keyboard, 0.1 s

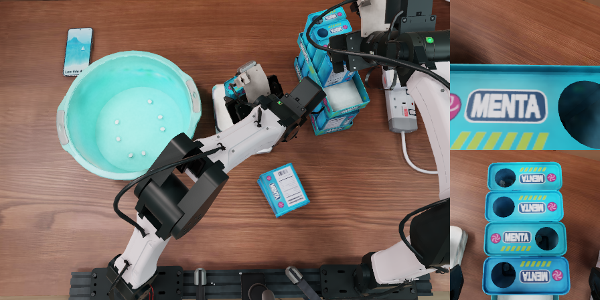R 241 663 427, -17 80 57, 96 1 28, 88. L 30 800 396, -42 57 71, 85 -4 53, 80. Camera 903, -2 95 30, 100 2 0

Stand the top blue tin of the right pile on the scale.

L> x41
